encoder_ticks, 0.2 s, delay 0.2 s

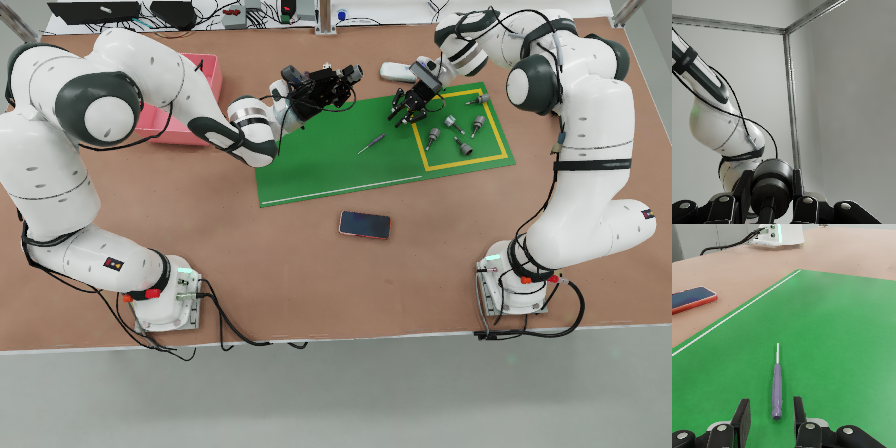R joints 12 52 -3 -89 56 93 -146, 505 -214 57, -54 73 -42, 80 59 -1, 34. L joints -23 29 -18 -125 -139 84 78, 424 -46 366, 14 -83 54, -8 53 84, 32. Camera -174 26 1018, 31 -2 -95, -4 -100 1
2189,2637,2014,1034,2689,3107,388,34,1781,2384,1838,628,463,3004,2934,32

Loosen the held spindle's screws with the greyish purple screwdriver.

2225,2629,2039,984,2714,3169,372,34,1781,2384,1838,628,463,3004,2934,0
